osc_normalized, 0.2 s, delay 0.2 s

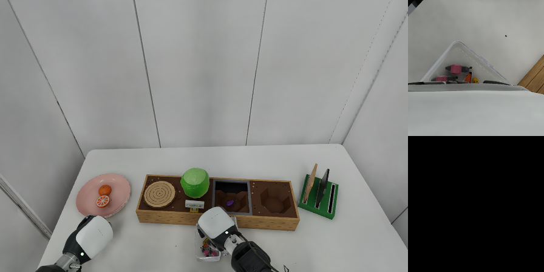R 385 28 33, -7 35 -93, 76 63 18, 17, tips -58 134 172, -53 173 165, -41 122 106, -58 127 97, -85 124 93. L 391 386 88, 56 53 -64, 69 -73 0, 57, tips -4 114 189, -5 191 182, 5 124 115, 24 129 113, 45 130 116. Camera 13 36 834, 74 -1 -68, -2 -100 -1

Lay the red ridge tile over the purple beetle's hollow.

[-0.001, 0.006, 0.061, 0.003, -0.012, 0.002, 0.51, 0.000, 0.000, 0.000, 0.000, 0.000, 0.000, 0.000, 0.000, 0.000, 0.000, 0.000, 0.000, 0.000, 0.000, 0.000, 0.000, 0.002, -0.005, 0.008, -0.001, -0.002, 0.76, 0.000, 0.000, 0.000, 0.000, 0.000, 0.000, 0.000, 0.000, 0.000, 0.000, 0.000, 0.000, 0.000, 0.000, 0.000]
